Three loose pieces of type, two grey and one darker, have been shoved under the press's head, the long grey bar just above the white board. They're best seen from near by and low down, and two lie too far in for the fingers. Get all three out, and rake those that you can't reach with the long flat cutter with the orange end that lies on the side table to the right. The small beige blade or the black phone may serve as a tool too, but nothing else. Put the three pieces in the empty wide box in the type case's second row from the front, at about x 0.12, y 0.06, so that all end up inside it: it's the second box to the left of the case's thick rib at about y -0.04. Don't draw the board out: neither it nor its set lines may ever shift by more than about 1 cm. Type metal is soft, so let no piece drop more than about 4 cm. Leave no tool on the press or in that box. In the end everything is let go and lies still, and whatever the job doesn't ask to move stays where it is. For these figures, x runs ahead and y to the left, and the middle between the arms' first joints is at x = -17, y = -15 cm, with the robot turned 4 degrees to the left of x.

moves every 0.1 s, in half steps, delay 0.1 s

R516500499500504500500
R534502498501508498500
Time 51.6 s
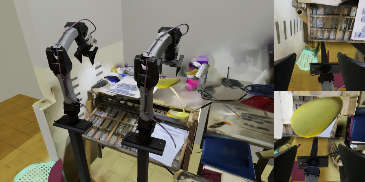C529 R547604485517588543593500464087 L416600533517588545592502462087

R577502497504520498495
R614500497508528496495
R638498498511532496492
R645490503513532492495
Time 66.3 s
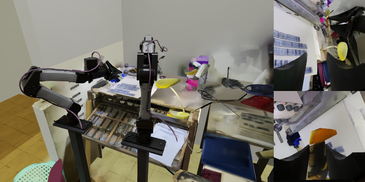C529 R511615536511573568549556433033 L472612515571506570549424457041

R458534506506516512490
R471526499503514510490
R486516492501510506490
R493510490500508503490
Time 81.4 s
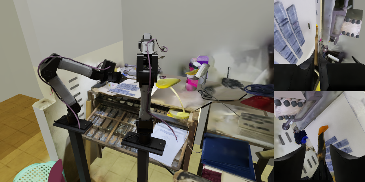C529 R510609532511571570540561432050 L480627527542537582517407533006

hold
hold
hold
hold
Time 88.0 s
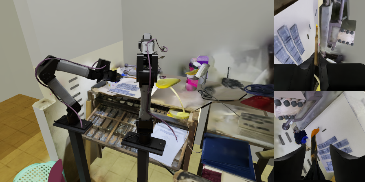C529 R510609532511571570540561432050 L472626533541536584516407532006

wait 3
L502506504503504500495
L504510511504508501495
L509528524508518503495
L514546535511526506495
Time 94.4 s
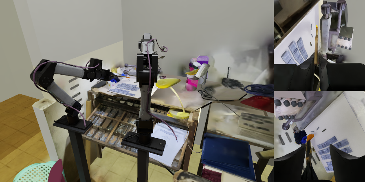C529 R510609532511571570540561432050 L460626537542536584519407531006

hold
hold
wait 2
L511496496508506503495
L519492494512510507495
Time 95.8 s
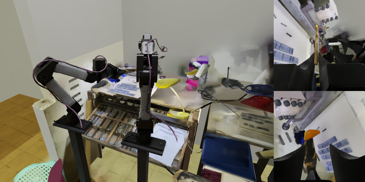C529 R510609532511571570540561432050 L480613527561504579534408479006

L537508473543510537495
L525514483532506531495
L514520495519502524495
L511520498511502518495
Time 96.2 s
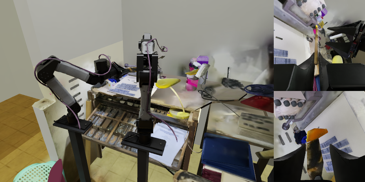C529 R510609532511571570540561432050 L485610522566495575542420458006

L507520500505502514495
L508518499504502511495
L508516499503502510495
L508518499501502508495
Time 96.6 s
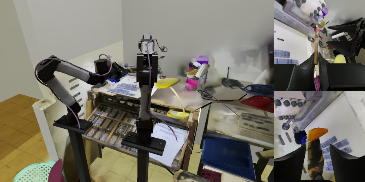C529 R510609532511571570540561432050 L486610522566495575545423455006

L506514499501502508495
L504508498
L504504498
L503504500
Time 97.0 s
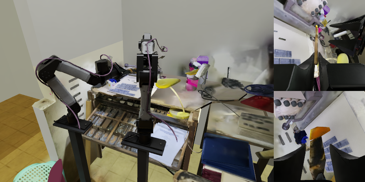C529 R510609532511571570540561432050 L486611522566496575547425454006

hold
hold
hold
hold
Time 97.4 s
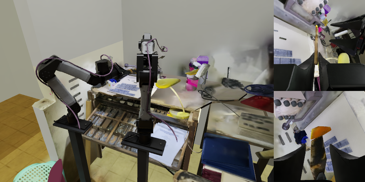C529 R510609532511571570540561432050 L486612522566497575548425454006

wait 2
R498506503
R492512507
R484524515502498497500
R477538521502498494500
R471546519
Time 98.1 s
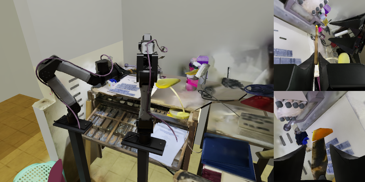C529 R510610534511569572540563433050 L486612522566497575548425455006

R473544517
R482538514
R487534510
R490526507
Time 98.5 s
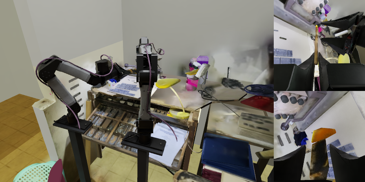C529 R507615536512568572542563434050 L486612522566497575548425455006

R492520504
R492516504
R492516504
R492516504
R490516503
R493514502
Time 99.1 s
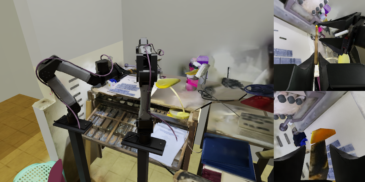C529 R506616536512568572542562434050 L486612522566497575548425454006

R496510502
R499504502
hold
hold
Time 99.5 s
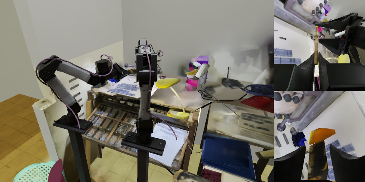C529 R506618537512569571542561433050 L486612522566497575548425454006

hold
R500500500500500500460
R500500500500500500460
R500500500502500501468
R500500500500500500468
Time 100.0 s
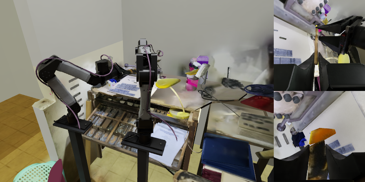C529 R506618537512569571542561433033 L486612522566497575548425454006

R500498500500500500468
L500494500
L500496500
L500496500
L500496500
L500496500
L500496500
L500496500
L500496500
L500496500
L500496500
L500496500
L500496500
hold
L500496500
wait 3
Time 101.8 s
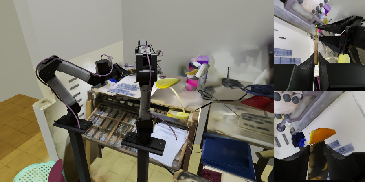C529 R506618537513569571542561433033 L486612522567497575548425455006

hold
L500498500501498498533
L500498500500498500533
L497500500500498500524
L497506500
L498508499
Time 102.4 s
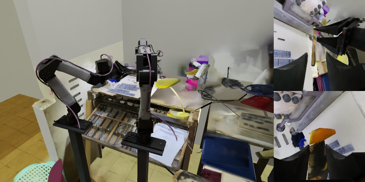C529 R506618537513569571542561433033 L487611522566496575547425454038

L498508499
L498508499
L492508494
L487508488
L465510464
L446520445
R505494496 L443524446
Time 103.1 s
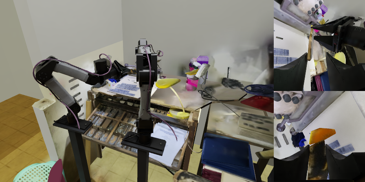C529 R506618537513569571542561433033 L484609518567495574546424453038

R512488491500498497490 L453524460
R548456468494494491490 L470530483496496505500
R586424447492490484490 L484534495497496508500
R620408439493486475490 L493538502496496509500
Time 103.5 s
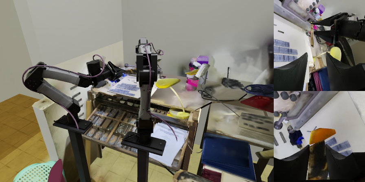C529 R508616533512573568544557431033 L478608511567492574544424452038

R631410438493482470490 L494536501496498509500
R632436433487474463490 L513534527487490520494
R639458436485470459490 L531528553479482532494
R645488438477468458490 L544498575477476531492
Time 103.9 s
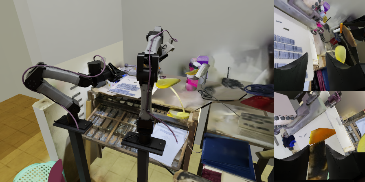C529 R531600522520574565554547430033 L478613513566502575552426457035

R648502438472466457490 L547474584479472525495
R648506441473468460490 L536470589481468523500
R650506439474472461490 L532478591481466526500
R650514439477486468490 L525490591483466527500
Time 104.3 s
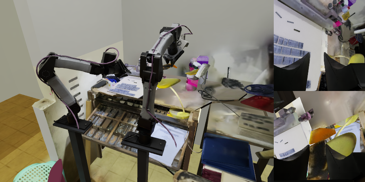C529 R556599511529577557568526431033 L487614524553528580572436475029

R650524439478498476490 L521494590484466525500
R652534439479506482490 L512500588485464526500
R652538439481510486490 L507504588487464528500
R649550443482514487490 L501510586489464529500
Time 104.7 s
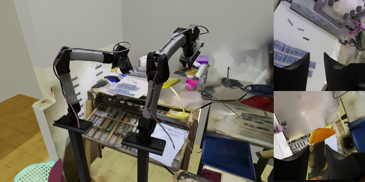C529 R582601502540578549568510428033 L490616536532547582587451494029

R645558448484514488490 L494514585489464529500
R631582458488516493490 L487520582489464532500
R622602463488518499490 L481522580491464533500
R608630465491518506490 L474528575493466532500
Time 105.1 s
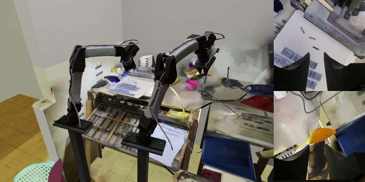C529 R605609497549576543563503422033 L489620546508560580595472512029

R602656466489520512490 L469530572495466534500
R598670465488520516490 L463536567495468536500
R595670463490522517490 L464538565497468535500
R593666465491522516490 L477542558501476523500
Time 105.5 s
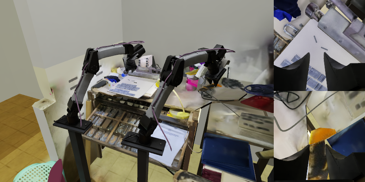C529 R624628495553576537556503417033 L484625554482565574596496527029

R592662463492524514490 L491542553506484509500
R584662470493522512490 L494532538506490505500
R584650477496520509490 L495522531508494503500
R577638487499514504490 L492520524505494504500
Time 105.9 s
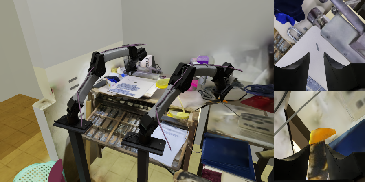C529 R638655493550581530548503412033 L484630559475564572595501533029

R574632495499510502490 L487524518502494507500
R564630495499508502490 L485524514500494510500
R558630496500508500490 L485524514500496510500
R548614493501508498490 L486524515500496507500
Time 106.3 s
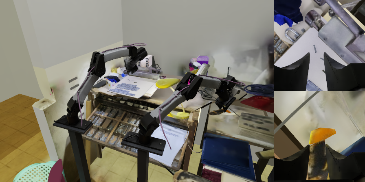C529 R649676496551581529546503411033 L485630560475563573594499533029

R541598488502508497490 L485524514498496509500
R530566483502506497490 L487522510500496507500
R524544481501506498490 L492518507500498507500
R518524479500506500490 L498510503
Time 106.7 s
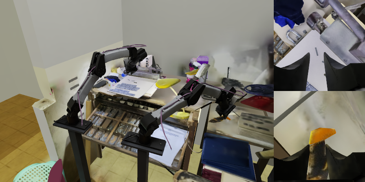C529 R654691498553579530546503411033 L483632562472563573594501535029

R515516479500506500490
R511514478500506500490
R509516477499506502490
R506518475499506502490
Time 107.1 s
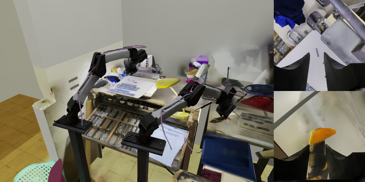C529 R655691498554578531546503411033 L483633562471562573594503535029

R506520475498506503490
R504520478498506503490
R499520482499504504490
R497514490
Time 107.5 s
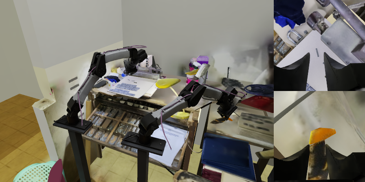C529 R656692496555578530544503410033 L483633562471562573594503535029

R494508498
R493508500
R493508500
R493508500
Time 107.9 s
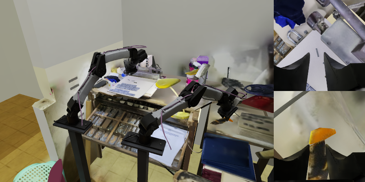C529 R656692495555578529543503410033 L483633562471562573594503535029

R496504502
hold
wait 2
R499502502 L500504500
R497504500 L499512502502498497500
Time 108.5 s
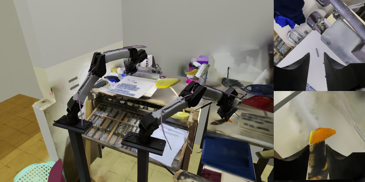C529 R656693495554579529543503410033 L483633562471562573594502535029

R496514499498500503490 L493530500501498496500
R492520497 L485544494500498497500
R494524498496500505490 L482530491
R494530498 L483502490
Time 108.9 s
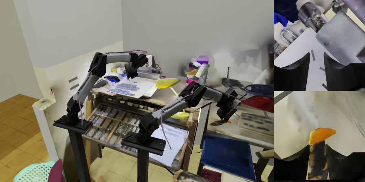C529 R655695494553580528543503410033 L484642563472562573594501535029

R495530496496500505490 L484500491
R495522496 L484502491
R500510500 L484502491
R498510499 L484502491
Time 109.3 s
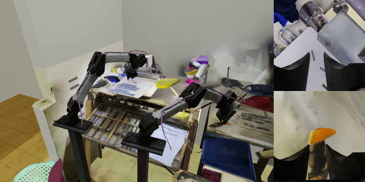C529 R654699494552581527543503410033 L484642563473561575594498535029

R500510500 L484502491496498502478
R498510499 L484502491496498502478
R500510500 L489500492497498500489
R498510499 L496500492
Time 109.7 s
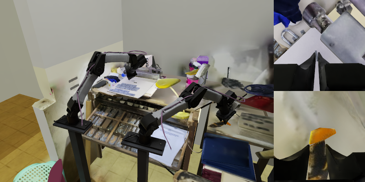C529 R654699494552581527543503410033 L482642563472561574593500536005

R498510499 L498500493
R500510497 L499500494
R501510498499500502520 L501500496497500498496
R500510500499500502520
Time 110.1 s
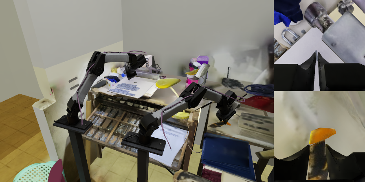C529 R654699494552581527543503410033 L482642563471561574593500536004

R498506499499500502518
hold
R497502498
R497502498
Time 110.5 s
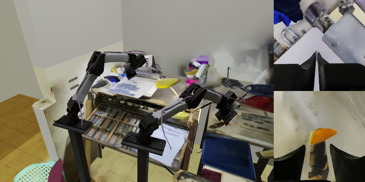C529 R654700494552581528543503410052 L482642563472561574593499537004

R497502498
R497502498 L501486498
L501474498
R497502498 L501450498
L505428504506500495498
R498502496 L509426514512500494498
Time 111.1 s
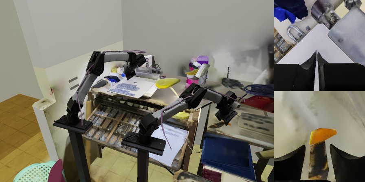C529 R654700494552581528543503410052 L480640560471565570593504536003

L510440517514500495498
L506462515511500498498
L505476514510498500498
L505482514510498500498
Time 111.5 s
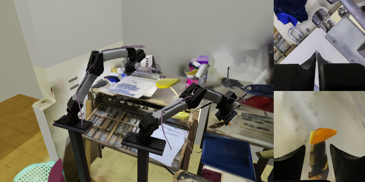C529 R654700494552581528543503410052 L480633560472565571593501536003

L506484515510498500498
L506486515510500500498
L506486515510498500498
L505490514509498502498
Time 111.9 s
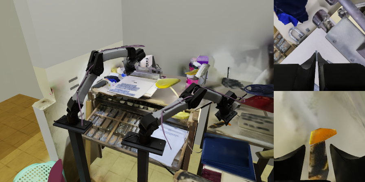C529 R654700494552581528543503410052 L480632560473565571593500536003

L503492512507498500498
L501504508
L501510506
L500510503
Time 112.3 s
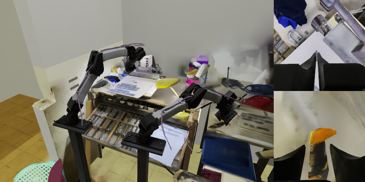C529 R654700494552581527543503410052 L481630561473562573593498536003

L502506501
hold
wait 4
R500494503 L489498494499510502498
R502488504 L479496492496520502498
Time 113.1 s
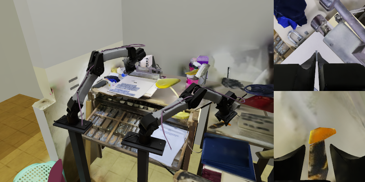C529 R654700494552581527543503410052 L482631562473562574593498536003

R508474506504500495500 L438490469487546508498
R514458508506500492500 L411462456484568505498
R517446510507500490500 L389448445481586506498
R519432514507500488500 L389458438478598509498
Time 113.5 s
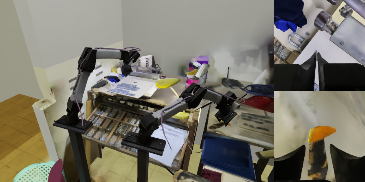C529 R653700493551582526543502410052 L474633561488563576598498518003

R519436514508498489500 L400500426475608514498
R520440513508500489500 L413536419474616515498
R520440513508500489500 L424560411475620514498
R521438515508498489500 L432564407478622509498
